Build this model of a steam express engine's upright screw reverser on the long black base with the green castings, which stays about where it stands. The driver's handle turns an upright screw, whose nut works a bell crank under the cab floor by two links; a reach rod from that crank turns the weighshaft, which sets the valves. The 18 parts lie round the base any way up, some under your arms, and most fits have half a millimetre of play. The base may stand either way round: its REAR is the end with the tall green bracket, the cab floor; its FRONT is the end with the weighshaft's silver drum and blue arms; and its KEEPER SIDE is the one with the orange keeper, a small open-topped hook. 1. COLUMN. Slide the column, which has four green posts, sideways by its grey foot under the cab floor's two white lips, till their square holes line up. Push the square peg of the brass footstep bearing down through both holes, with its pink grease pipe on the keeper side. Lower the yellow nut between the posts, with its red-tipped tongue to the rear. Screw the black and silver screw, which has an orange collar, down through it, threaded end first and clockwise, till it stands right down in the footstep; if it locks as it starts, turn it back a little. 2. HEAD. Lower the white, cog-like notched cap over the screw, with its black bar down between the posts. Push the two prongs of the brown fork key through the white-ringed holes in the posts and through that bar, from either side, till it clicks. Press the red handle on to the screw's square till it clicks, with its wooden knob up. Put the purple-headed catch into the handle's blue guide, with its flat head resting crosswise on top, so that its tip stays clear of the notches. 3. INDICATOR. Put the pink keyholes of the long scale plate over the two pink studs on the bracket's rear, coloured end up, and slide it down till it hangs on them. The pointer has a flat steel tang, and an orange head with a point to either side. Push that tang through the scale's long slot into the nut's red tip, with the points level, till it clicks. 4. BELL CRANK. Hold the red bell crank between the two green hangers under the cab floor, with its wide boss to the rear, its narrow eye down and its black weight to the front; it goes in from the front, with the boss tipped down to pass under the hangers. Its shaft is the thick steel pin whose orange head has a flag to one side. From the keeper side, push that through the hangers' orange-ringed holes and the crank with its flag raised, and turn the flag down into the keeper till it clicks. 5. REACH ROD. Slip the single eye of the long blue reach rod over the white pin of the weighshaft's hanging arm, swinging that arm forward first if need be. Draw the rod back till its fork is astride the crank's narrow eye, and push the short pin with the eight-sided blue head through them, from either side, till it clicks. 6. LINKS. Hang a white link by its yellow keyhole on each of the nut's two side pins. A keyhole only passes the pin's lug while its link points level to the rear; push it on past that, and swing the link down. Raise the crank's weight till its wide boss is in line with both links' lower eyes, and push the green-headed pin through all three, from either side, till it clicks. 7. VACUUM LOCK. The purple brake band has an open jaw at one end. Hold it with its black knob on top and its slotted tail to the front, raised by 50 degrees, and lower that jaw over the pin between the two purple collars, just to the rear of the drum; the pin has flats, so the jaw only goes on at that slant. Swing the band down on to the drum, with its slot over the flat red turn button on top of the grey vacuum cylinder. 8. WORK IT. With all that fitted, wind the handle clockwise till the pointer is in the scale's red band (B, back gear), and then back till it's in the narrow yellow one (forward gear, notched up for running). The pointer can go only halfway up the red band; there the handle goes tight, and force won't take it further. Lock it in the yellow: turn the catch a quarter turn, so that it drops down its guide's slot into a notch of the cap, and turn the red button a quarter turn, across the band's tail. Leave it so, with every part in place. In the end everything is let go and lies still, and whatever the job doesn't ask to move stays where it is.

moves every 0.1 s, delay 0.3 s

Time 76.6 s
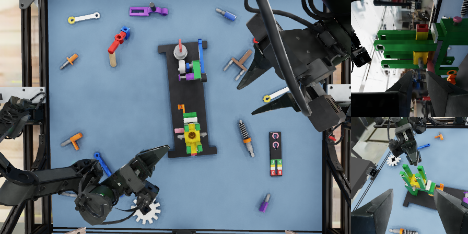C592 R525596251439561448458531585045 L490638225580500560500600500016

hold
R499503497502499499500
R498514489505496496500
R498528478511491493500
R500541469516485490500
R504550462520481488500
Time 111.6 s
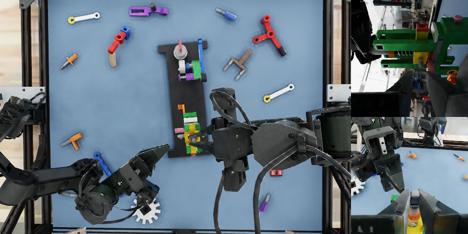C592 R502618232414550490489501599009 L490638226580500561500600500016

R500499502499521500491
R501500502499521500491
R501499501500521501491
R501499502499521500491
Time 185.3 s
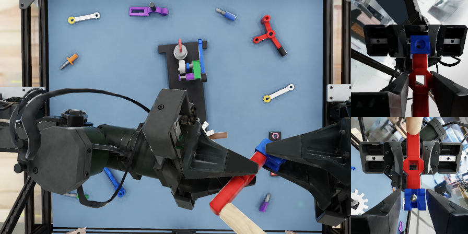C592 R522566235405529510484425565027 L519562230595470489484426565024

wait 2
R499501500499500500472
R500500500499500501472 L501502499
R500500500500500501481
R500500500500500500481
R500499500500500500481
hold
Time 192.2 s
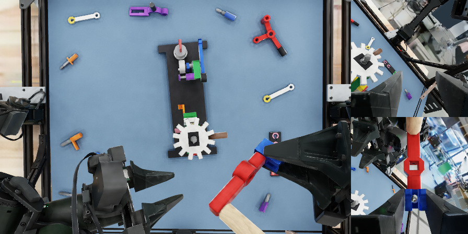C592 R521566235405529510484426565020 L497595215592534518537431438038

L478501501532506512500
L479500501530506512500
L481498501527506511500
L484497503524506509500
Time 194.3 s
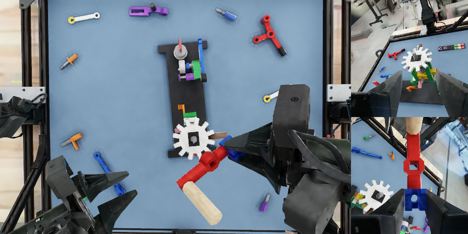C592 R513586234419559500462447576020 L477598216581541542527538412038

R502528502484506482490
R501511501493503493490
R500502500
hold
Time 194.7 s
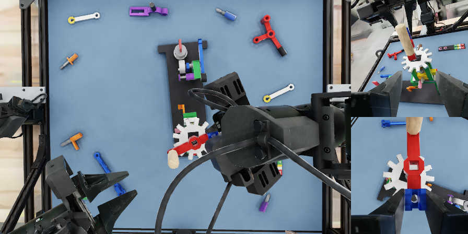C592 R512609236451585483457494590020 L477597216581541542527538411038

hold
hold
hold
hold
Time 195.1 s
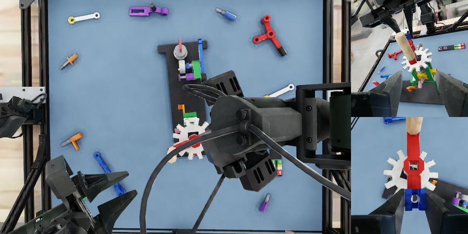C592 R512610236454587481459498591020 L477597216581541542527538411038

R500504500
R500507499500498500490
R500507499
R501506500
R500506500
R500505500
R500504500
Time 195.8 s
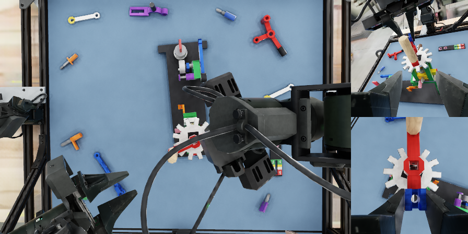C592 R512613235454587480457498590020 L477597216581541542527538411038

R500504500
R500505500
R500504500
R500504500
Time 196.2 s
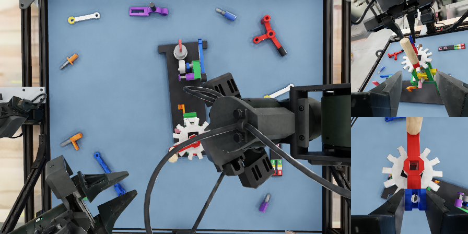C592 R512614235454586480457498590020 L477597216581541542527538411038

R500504500
R500503500
R501503500
R501502500
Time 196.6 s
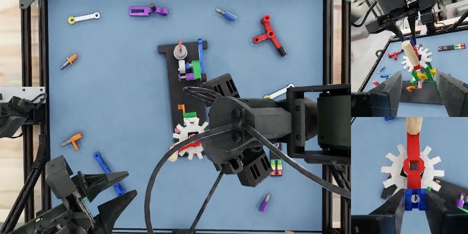C592 R512616235454586480457498590020 L477597216581541542527538411038

R500503500
R500503500
R500503500
R500503500
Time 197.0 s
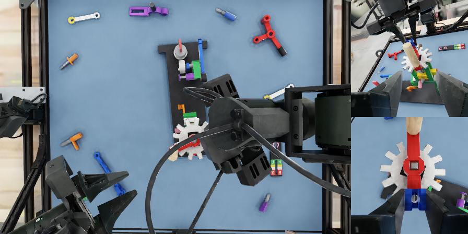C592 R512617235454586480457498590020 L477597216581541542527538411038

R501503500
R501503500
R500502500
hold
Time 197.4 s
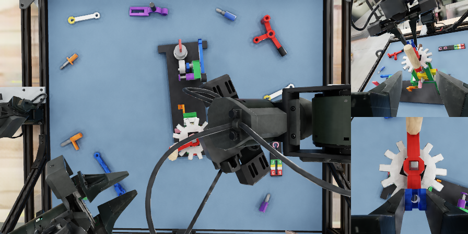C592 R512618235454586480457498590020 L477597216581541542527538411038

hold
hold
hold
hold
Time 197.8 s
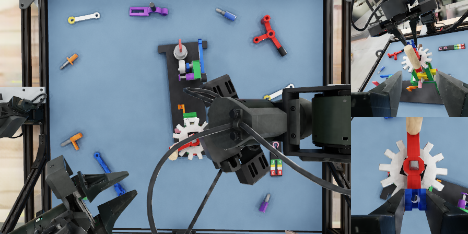C592 R512618235453586480457498590020 L477597216581541542527538411038

hold
R500501499500500500516
R500500500500500500516
R500500500500500500514
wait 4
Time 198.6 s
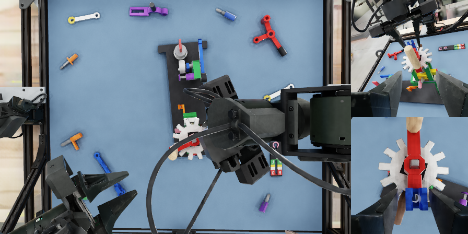C592 R512619235454587480457498590034 L477597216581541542527538411038

R503494501
R506489502
R507488503
R506487503
R506481503
R508474502
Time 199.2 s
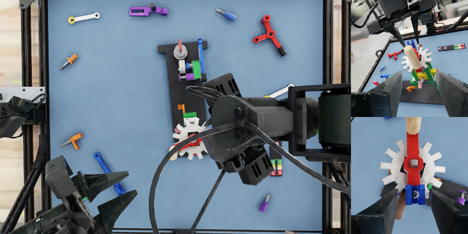C592 R513617236454586480458498591034 L477597216581541542527538411038

R508472502
R507474503
R504485502
R501495500
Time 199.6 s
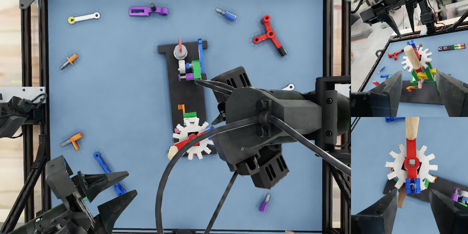C592 R516608237453586480458498591034 L477597216581541542527538411038

hold
hold
hold
hold
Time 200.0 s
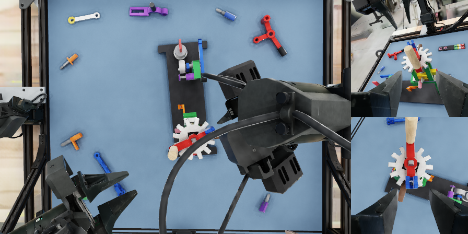C592 R517602238453586480458498591034 L477597216581541542527538411038

hold
hold
R504509491500500497500
R514525473500499491500
R518528469501499491500
R510516483501500495500
R502503497
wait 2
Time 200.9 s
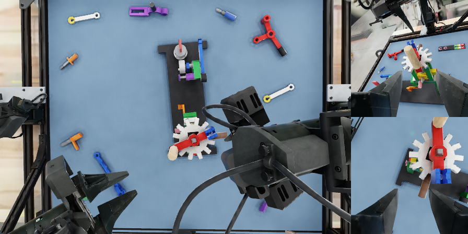C592 R522610229462590480456501590034 L477597216581541542527538411038

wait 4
R500504495500499499500
R502516480501495497500
R507532460502490494500
R514548444503486491500
R525558434505483490500
